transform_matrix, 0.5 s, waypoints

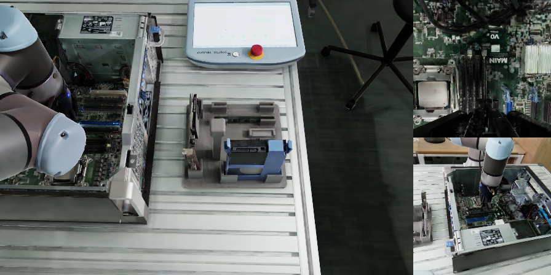R 414 -63 55, 0 0 -100, 100 -1 0, 2. Camera 60 -361 734, 46 2 -89, 2 -100 -1
matrix: 0.008 1.000 0.000 0.414 1.000 -0.008 0.000 -0.063 0.000 0.000 -1.000 0.055; gripper: 0.002

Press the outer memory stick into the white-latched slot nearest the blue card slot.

matrix: 0.007 1.000 -0.001 0.415 1.000 -0.007 0.000 -0.063 0.000 -0.001 -1.000 0.055; gripper: 0.017
